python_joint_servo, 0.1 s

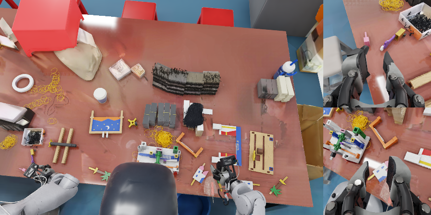R joints -113 -63 115 -121 -34 -24 51, 355 -297 192, 69 47 -55, 37 -88 -30, 31. L joints 70 -30 -24 -85 -67 42 79, 292 606 76, 33 88 -35, 93 -37 -3, 23. Camera 58 -50 1396, 44 2 -90, 8 -100 1
right.servo_j([-1.976, -1.108, 2.008, -2.105, -0.591, -0.426, 0.885])
right.gripper.move(0.031)
left.servo_j([1.224, -0.527, -0.418, -1.479, -1.175, 0.740, 1.378])
left.gripper.move(0.023)

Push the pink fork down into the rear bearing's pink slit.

right.gripper.move(0.033)
left.servo_j([1.233, -0.591, -0.471, -1.362, -1.172, 0.727, 1.350])
left.gripper.move(0.024)
